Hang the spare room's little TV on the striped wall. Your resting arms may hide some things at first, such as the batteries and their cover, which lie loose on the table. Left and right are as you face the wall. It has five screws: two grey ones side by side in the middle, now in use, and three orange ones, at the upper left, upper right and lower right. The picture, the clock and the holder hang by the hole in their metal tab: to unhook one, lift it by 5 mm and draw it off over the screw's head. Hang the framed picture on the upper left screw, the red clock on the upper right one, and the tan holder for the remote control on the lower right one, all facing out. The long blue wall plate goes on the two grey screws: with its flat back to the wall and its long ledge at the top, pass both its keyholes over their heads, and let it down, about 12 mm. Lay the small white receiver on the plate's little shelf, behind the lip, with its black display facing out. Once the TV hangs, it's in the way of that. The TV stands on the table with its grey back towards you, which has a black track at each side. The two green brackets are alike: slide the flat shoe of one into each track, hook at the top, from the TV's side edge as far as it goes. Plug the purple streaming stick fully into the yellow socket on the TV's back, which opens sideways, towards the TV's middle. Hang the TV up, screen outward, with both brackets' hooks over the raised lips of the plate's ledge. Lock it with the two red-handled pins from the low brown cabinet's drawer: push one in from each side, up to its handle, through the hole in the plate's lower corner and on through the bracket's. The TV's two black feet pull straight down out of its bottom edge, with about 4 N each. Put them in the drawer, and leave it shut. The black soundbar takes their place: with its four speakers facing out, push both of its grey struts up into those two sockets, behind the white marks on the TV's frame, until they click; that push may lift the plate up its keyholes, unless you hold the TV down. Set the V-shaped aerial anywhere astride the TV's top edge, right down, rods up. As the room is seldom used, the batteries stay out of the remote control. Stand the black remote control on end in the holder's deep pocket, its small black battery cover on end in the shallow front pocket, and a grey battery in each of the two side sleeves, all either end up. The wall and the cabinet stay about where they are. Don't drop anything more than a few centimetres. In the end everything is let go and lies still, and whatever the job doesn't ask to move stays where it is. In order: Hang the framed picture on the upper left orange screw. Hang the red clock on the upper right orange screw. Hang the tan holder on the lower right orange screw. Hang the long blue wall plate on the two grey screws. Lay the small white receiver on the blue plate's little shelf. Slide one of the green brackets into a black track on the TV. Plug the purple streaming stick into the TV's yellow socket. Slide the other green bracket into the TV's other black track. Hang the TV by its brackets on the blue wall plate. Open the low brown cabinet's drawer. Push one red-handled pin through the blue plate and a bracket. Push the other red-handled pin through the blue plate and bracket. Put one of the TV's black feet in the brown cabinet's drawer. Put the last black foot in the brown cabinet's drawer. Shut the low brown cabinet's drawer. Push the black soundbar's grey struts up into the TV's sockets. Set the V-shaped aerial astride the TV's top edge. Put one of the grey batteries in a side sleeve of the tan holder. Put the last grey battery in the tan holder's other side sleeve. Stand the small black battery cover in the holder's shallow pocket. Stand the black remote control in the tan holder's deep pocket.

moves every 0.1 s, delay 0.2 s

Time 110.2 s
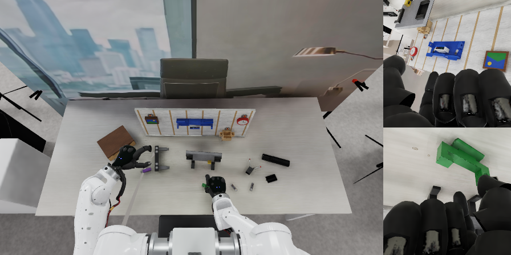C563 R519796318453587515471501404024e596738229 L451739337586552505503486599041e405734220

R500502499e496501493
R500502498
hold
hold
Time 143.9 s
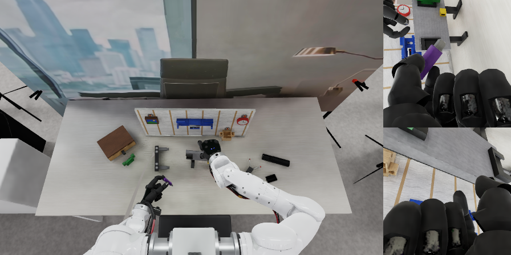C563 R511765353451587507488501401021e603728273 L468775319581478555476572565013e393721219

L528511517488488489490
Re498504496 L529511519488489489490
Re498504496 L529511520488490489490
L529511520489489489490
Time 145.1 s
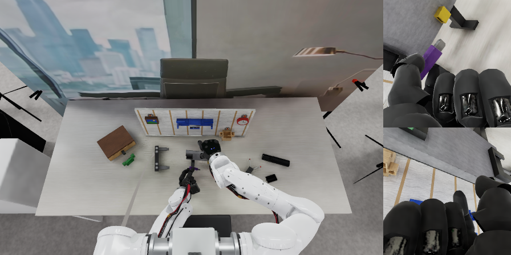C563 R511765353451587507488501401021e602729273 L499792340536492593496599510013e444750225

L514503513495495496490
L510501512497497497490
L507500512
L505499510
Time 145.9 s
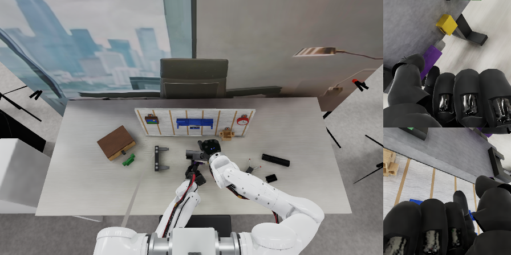C563 R511765353451587507488501401021e602729272 L505794348530498595501600502013e454751232

L504498506
L503498503
L502498502
L502498501
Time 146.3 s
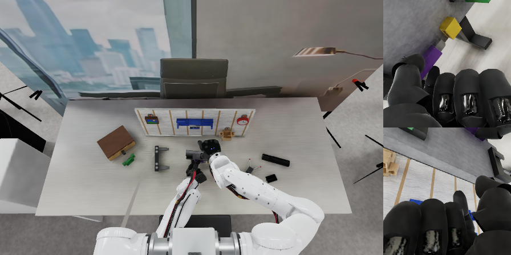C563 R511765353451587507488501401021e602729272 L505794350530499595502600501013e456751234

L502499501
L501499501
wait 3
R501506500
R501511500
R501512499
R500508498
R500507499
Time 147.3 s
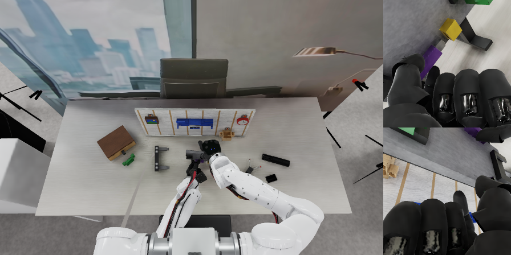C563 R512768353451587507488502401021e602730272 L506794350530498595502600501013e456751234

R499507500
R499509499
R499508499
R500508499
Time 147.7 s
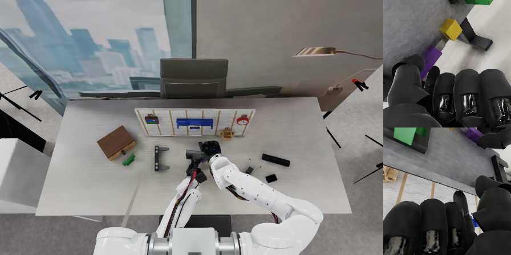C563 R512771353451587507488502401021e601731271 L506794350530498595502600501013e456751234

R499505499
R499502499
hold
hold
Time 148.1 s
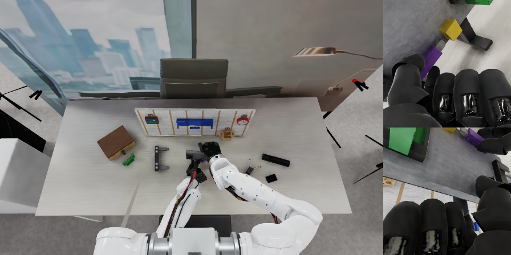C563 R512772353451587507488501401021e601731271 L506794350530498595502600501013e456751234

R500501499500499500478
R500501499500499500478
R501500500500500500491
R500500500500500500491
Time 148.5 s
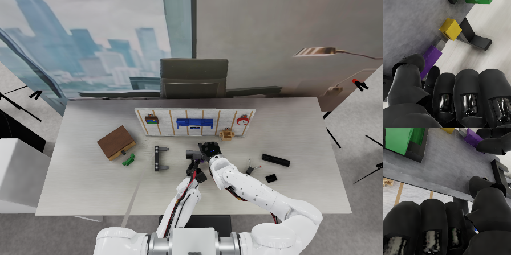C563 R511772353451587507489501401012e601731271 L506794350530498595502600501013e456751234

R500501500500500500491
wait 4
L502500500501498500490
L503499499501496500490
L505500498
L505501498
L505501498
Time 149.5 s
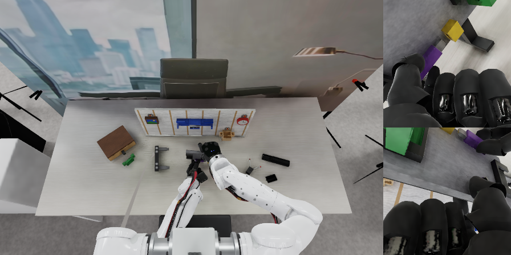C563 R511772353451587507489502401012e601731271 L506793350527497596502600503013e457751234

L507501498
L507501499
L507500499
L507500499
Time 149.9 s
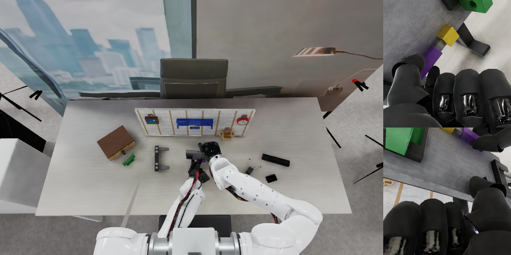C563 R511772353451587507489502401012e601731271 L508794350527497596502600502013e458751234

L507500499
L507500499
L507500499
L507500499e497501505
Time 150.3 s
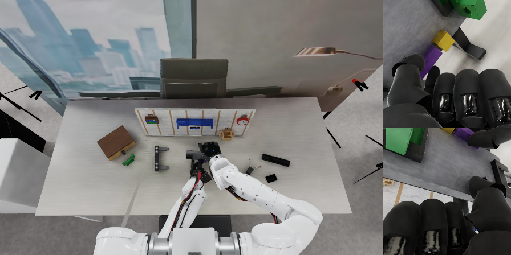C563 R511772353451587507489502401012e601731271 L510794350526497596502600502013e459750235

L504500499e496501504
L504499499
L504499498
L504500498
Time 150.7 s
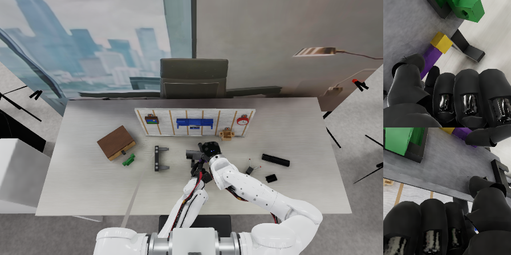C563 R512772353451587507489502401012e601731271 L511794350526498597502600502013e459751236

L504500498
L500500500
L500500500500500500490
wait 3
L500500500500500500516
L500500500500500500516
L500500500500500500511
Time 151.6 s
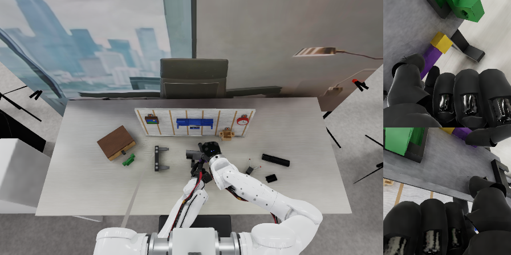C563 R512772353451587507489502401012e601731271 L511794350526497597502600502013e459751236

hold
hold
hold
hold
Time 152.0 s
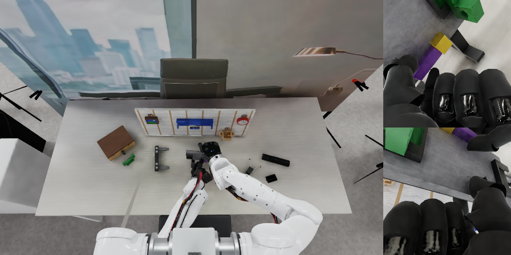C563 R512772353451587507489502401012e601731271 L511794350526497597502600502024e459751235

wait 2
L499500493
L499500487
L499502488
L498502490
L498501491
L498502490
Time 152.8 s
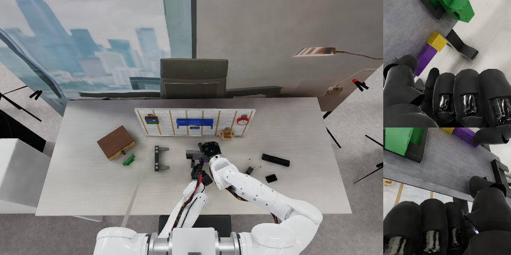C563 R512772353451587507489502401012e601731271 L511794346526497597502600502024e458750233

L498502491
L500503489
L500500500
L500500500500500500500
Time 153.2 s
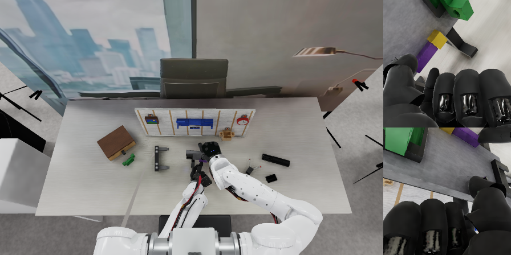C563 R512772353451587507489502401012e601731271 L510793345525496597502600503024e457750232

L503502500
L502502501
hold
hold
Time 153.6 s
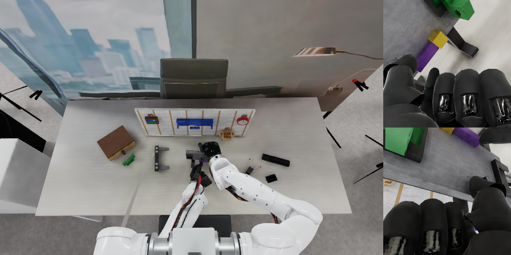C563 R512772353451587507489502401012e601731271 L510793345525496597502600503024e457750231

hold
L490497498500504500500
L481492496500508500500
L472490495500509501500
L473491495500509501500
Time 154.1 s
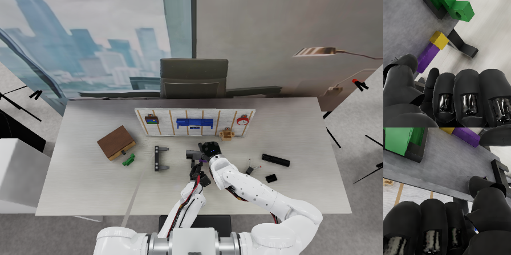C563 R512772353451587507489502401012e601731271 L507791345531496595503600503024e453751231

L476492497501507501500
L485495498501504501500
L488496498500504501500
L489497497500504500500
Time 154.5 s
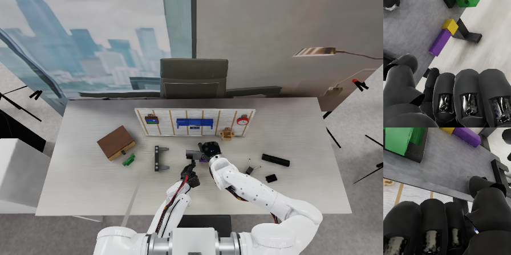C563 R512772353451587507489502401012e601731271 L499788344541496591502600503024e443750228

L487496498500503500500
L491498497500503500500
L491497499500503501500
L492498498500503501500
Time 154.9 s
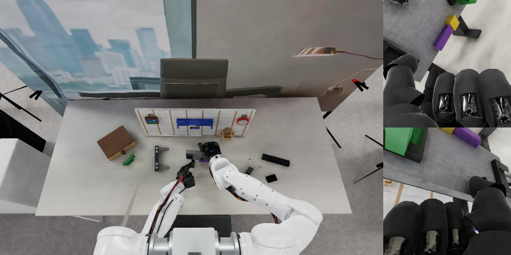C563 R512772353451587507489502401012e601731271 L496787343546496589503600503024e439750228

L491497499500502500500
L492498498500503500500
L495499499
L497500499
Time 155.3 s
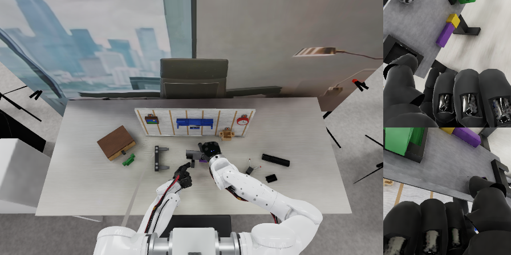C563 R512772353451587507489502401012e601731271 L493785342549496587503600502024e436750227

hold
hold
L493493500500502504500
L487486501501504508500
L479476504502506512500
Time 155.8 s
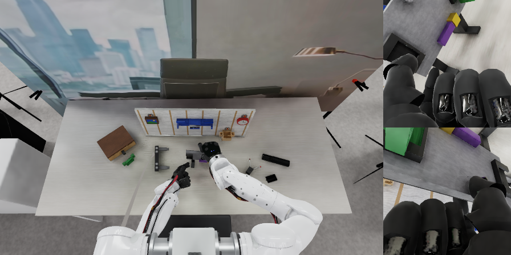C563 R512772353451587507489502401012e601731271 L492785342551498586501600502024e434749228

L475471504503508514500
L472469506504509515500
L471472505503510517500
L470475506503509517500e463491522
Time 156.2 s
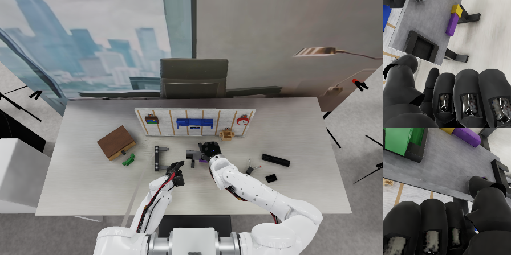C563 R512772353451587507489502401012e601731271 L484777342559505581485599505024e428749230

L470476506503509516500e457487524
L468481505504511518500
L468483505504510518500
L468488504502509517500
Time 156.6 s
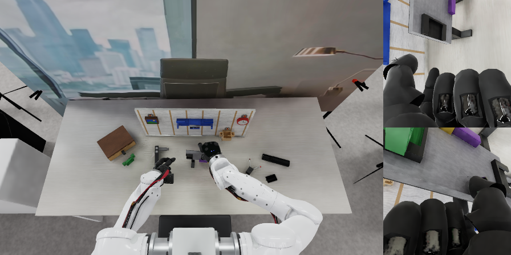C563 R512772353451587507489502401012e601731271 L471767344568520570461591512024e412743239

L469489504503510518500e447460526
L468493504503511518500e451455522
L468496503502511518500
L467499503502510518500
